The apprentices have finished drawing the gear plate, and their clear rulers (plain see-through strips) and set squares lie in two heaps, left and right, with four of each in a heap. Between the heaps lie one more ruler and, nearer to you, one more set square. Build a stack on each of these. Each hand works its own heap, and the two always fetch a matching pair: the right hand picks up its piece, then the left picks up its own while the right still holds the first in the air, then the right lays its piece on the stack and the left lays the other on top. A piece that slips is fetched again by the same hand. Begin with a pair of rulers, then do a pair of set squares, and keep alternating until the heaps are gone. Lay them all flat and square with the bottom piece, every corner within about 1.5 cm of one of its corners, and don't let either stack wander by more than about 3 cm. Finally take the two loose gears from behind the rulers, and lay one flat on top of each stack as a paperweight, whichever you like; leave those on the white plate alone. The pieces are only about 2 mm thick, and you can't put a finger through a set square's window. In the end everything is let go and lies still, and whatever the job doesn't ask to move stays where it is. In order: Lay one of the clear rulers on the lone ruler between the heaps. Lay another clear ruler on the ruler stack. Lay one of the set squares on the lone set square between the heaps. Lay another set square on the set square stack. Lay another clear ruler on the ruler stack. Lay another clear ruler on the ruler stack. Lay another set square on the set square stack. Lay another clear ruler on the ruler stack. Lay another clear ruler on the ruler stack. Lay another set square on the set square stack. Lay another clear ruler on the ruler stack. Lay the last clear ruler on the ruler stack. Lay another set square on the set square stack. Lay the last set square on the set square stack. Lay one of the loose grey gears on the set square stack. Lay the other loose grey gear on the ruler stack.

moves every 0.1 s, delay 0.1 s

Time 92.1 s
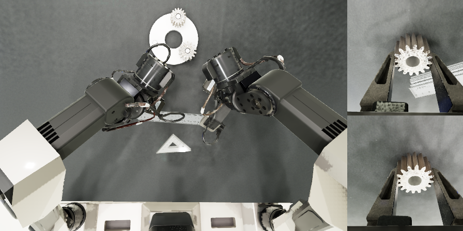C599 R538636246500600500414500551043 L485635244504600507586500449043

R500485500 L500487500
R499477501 L500478501
R499471503 L502471503
R498471503 L503469503
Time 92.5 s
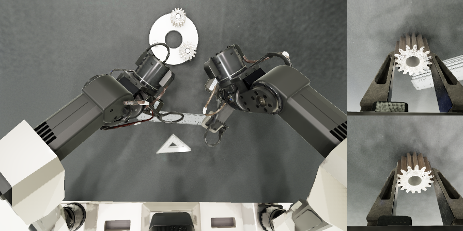C599 R539632245501600497414502551043 L484632243502600504586501449043

R498473503503500501490 L503472503503500498490
R498483502503500501490 L502481503
R499490501 L502488503
R500494501 L501492502
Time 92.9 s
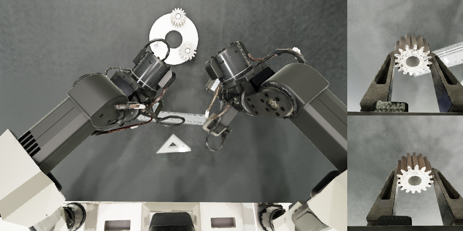C599 R539625245501600499414501551043 L484625243503600505586500449043

R500494501 L501494502
R500494501 L501494501
R500495501 L501494501
R500496501 L501495501
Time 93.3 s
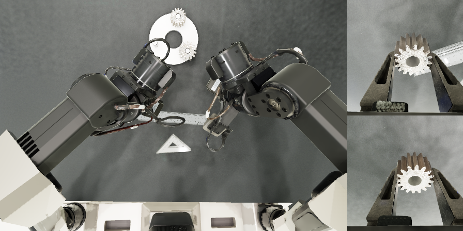C599 R539624246500600499414501551043 L485625243503600505586500449043

R500497501 L500496501
L500498501
hold
hold
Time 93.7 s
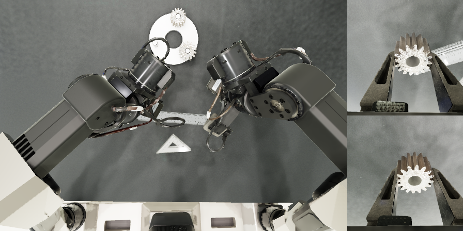C599 R539623246500600500414500551043 L485624243503600506586500449043

hold
R500501496
R500501492
R500500474
R500499460
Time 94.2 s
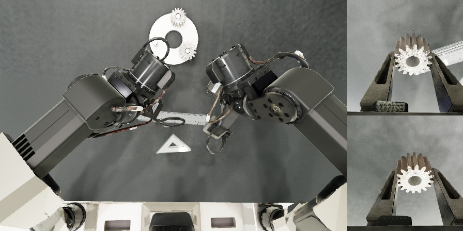C599 R538624242500600501415500552043 L485624243503600506586500449043

R492498447
R485497445
R467499443
R456501442
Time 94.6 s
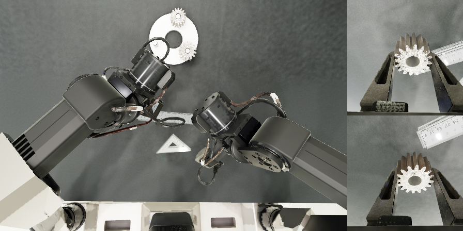C599 R532623221501600501416500554043 L485624243503600506586500449043

R447505449498497500490
R446510455498496499490
R451512473499497498490
R455511485499497498490
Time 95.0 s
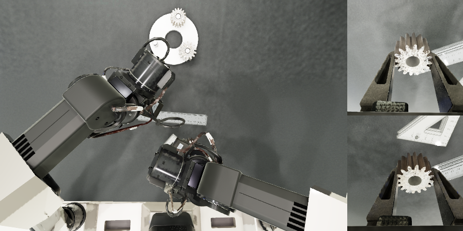C599 R511623205499600500415499552043 L485624243503600506586500449043

R472509496
R486508498
R496505497
R498503498
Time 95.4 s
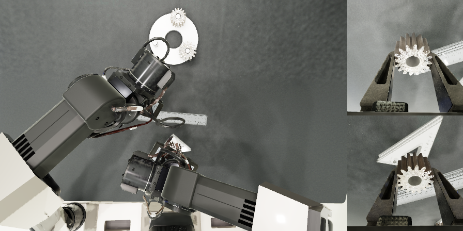C599 R505625205500600500414500552043 L485624243503600506586500449043

R499502499
R500502499
R500503499
R500503499
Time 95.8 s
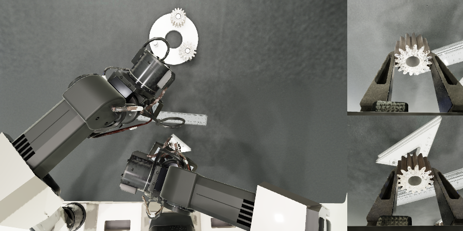C599 R504625204501600500414501552043 L485624243503600506586500449043

R500502499
hold
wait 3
R500503500
R500506500
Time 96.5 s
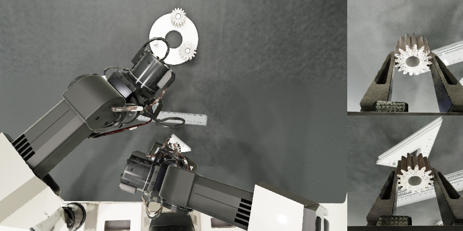C599 R504626204501600500414501552043 L485624243503600506586500449043

R501510500
R501513500
R501512500
R501510500
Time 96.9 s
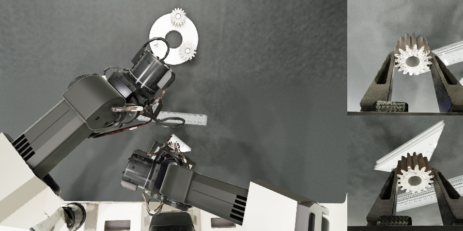C599 R504630204501600500414501551043 L485624243503600506586500449043

R500506500
R500504500
R500502500500500500516
R500502500500500500516
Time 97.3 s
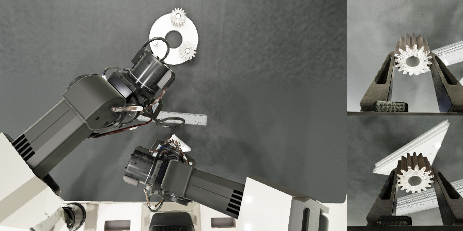C599 R504632204501600500414501552046 L485624243503600506586500449043

R500501500500500500512
hold
R501497500
R501493500
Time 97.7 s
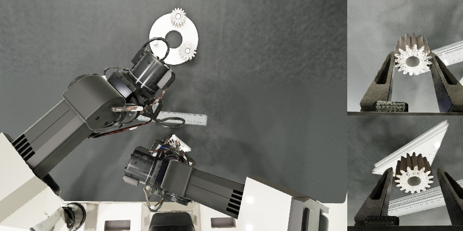C599 R504632204501600500414501552058 L485624243503600506586500449043

R500486500
R499480500
R503482501500500501540
R507486501500500501540
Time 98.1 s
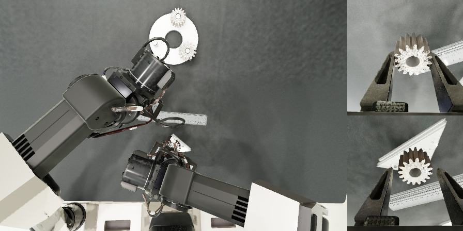C599 R505627204501600499414502551065 L485624243503600506586500449043

R526492501500501501528
R543496500500501501509
R563496500
R573495502
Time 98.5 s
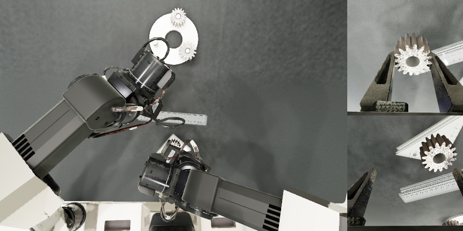C599 R519625203501600500414501550100 L485624243503600506586500449043

R578494501
R577493501
R576490501
R575487501
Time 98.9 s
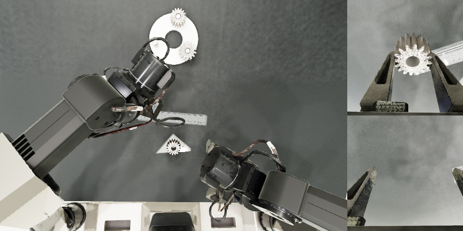C599 R549624203501600498413502549100 L485624243503600506586500449043

R561485500502503501500
R549485500502504501500
R528490500
R514494500
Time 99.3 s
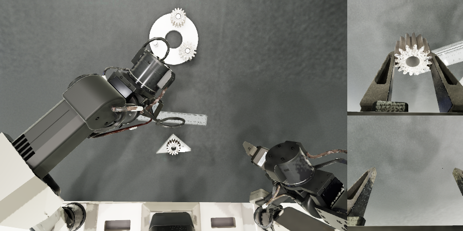C599 R567620203500600499414500551100 L485624243503600506586500449043

R504497499
R502499499
hold
hold
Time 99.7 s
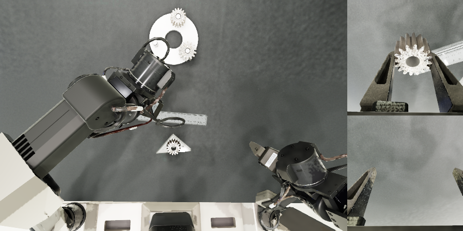C599 R569619203500600500414500552100 L485624243503600506586500449043

hold
L507500494
L514500487
L530501473
L540503463
L542507461498503500490
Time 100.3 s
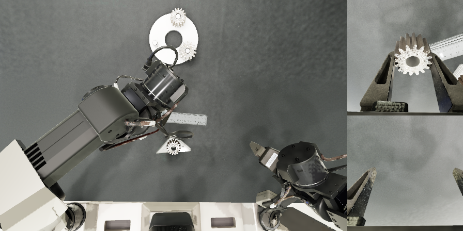C599 R569619203500600500414500552100 L491623238503600507587501451043

L538510464498503501490
L522513479
L511515490
L502513497
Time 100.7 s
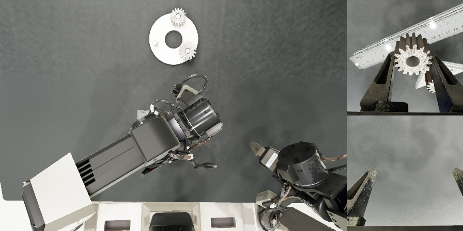C599 R569619203500600500414500552100 L504626226504600506586500448043

L499511499
L499508499
L500505500
L500502500500500500516
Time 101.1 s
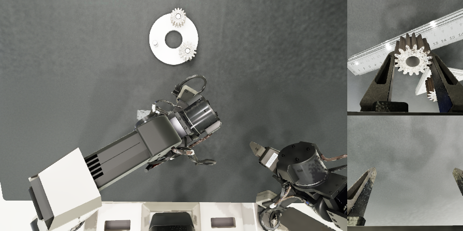C599 R569619203500600500414500552100 L503629226503600506586501449043

L500502499500500500516
L500502499500501500512
L499503498
L499500498
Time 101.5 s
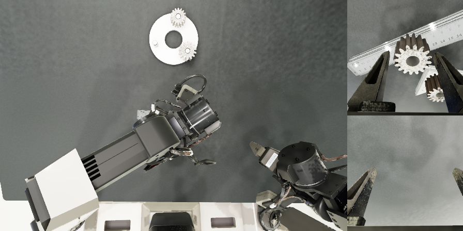C599 R569619203500600500414500552100 L504629227504600507586500449058

L500496499
L500488499
L501483499500500499500
L496488499500500499540
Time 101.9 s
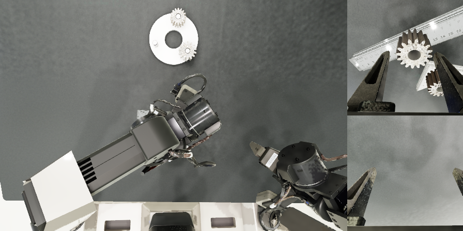C599 R569619203500600500414500552100 L503625227503600506586500449058

L489495498499500501540
L466497495498500502527
L447496494498500502508
L431490494498499502500
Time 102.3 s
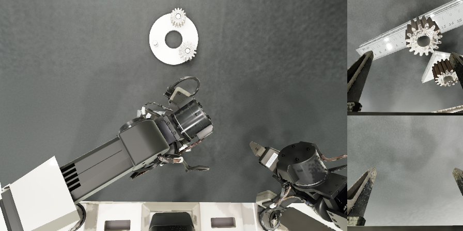C599 R569619203500600500414500552100 L493624225501600504585501447099

L429485494498498501500
L433486493498498500500
L437488494498498500500
L458492496
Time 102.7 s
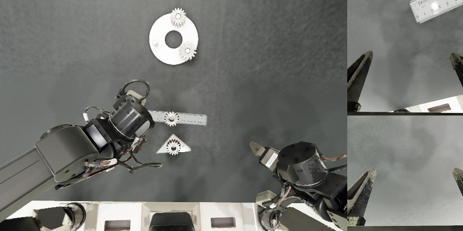C599 R569619203500600500414500552100 L467620222500600500585500447099

L478495498
L493499498
L497501498
hold
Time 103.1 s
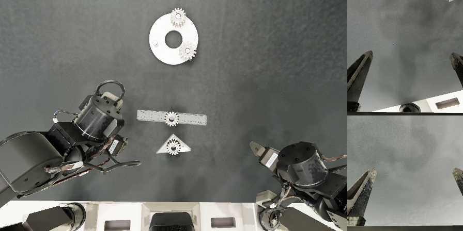C599 R569619203500600500414500552100 L461618222500600500586500449099

hold
hold
hold
hold
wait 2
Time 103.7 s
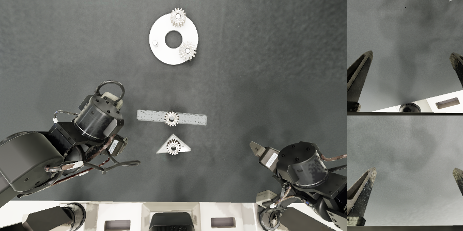C599 R569619203500600500414500552100 L461619222500600500586500449099

hold
hold
hold
hold
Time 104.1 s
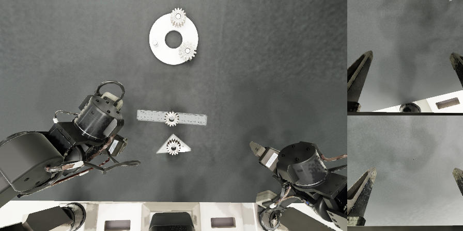C599 R569619203500600500414500552100 L461619222500600500586500449099

hold
hold
hold
hold
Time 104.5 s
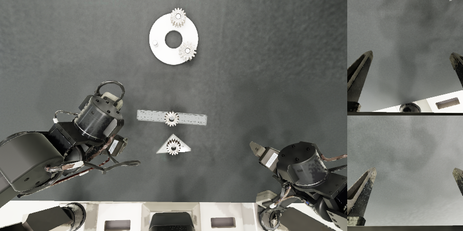C599 R569619203500600500414500552100 L461619222500600500586500449099

done
